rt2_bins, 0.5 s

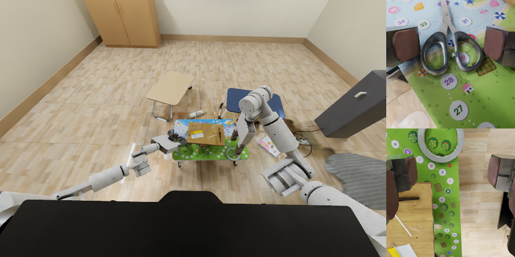R 500 -289 175, 0 0 -100, -100 7 0, 101. L 657 90 17, 63 -46 -63, -60 -80 -1, 63. Base. Camera 65 -3 962, 59 0 -80, 2 -100 2

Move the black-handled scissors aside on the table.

0 128 128 128 128 128 128 0 129 127 128 127 128 128 177 128 128 128
